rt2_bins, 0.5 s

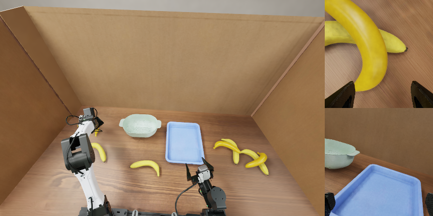R 234 -187 199, 94 33 0, 32 -93 17, 92. L 506 491 93, 50 35 -79, 76 -61 22, 58. Camera -49 -19 901, 69 3 -72, 6 -100 2

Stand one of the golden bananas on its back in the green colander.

0 128 128 128 128 128 128 0 128 128 128 128 127 128 94
